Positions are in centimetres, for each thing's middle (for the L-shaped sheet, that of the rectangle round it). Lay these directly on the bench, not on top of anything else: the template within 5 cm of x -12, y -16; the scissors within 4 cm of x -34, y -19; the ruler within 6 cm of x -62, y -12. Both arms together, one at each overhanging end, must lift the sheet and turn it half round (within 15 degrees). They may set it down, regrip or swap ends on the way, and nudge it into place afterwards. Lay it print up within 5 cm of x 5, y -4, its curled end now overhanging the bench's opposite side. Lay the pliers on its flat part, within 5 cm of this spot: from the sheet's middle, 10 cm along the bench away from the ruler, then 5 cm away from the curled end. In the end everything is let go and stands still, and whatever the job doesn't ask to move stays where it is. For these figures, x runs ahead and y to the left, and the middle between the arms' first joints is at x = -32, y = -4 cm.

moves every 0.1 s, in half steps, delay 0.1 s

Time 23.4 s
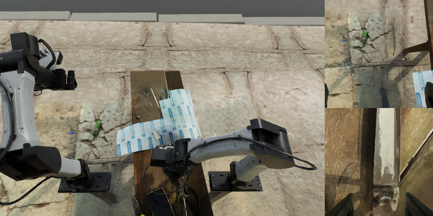C558 R512711301498600500582502557052 L406645365498589545600500504098

R512522499
R506522500
R506516500
R506514500
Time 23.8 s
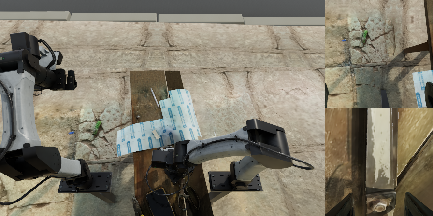C558 R514715301500600500582500558052 L406645365498589545600500504098

R506516500
R504516500
R506512500
R504506500
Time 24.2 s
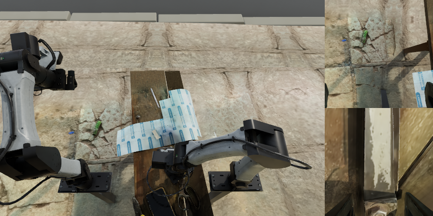C558 R514717301500600500582500558052 L406645365498589545600500504098

R504504500
R504504500
R504502500502500498463
R502502500502500498463
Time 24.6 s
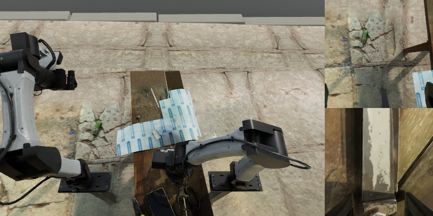C558 R514717301500600500582500558043 L406645365498589545600500504098

R502500500500500500481
R500500498500500500485
R500500498500500500485
R500500500500500500485
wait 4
R500492498 L504510498500500494494
R500482500 L508518497497502490494
